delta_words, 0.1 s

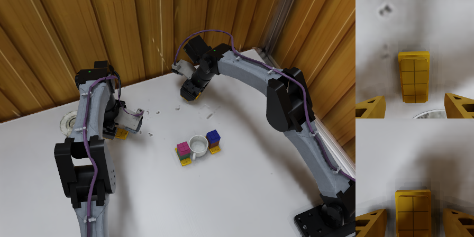R 45 790 604, -32 93 20, 53 0 85, 50. L -203 759 430, 0 100 0, -25 0 -97, 50. Camera 803, 0 85 52, 100 0 0

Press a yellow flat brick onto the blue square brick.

R close 40 L right 0 close 1
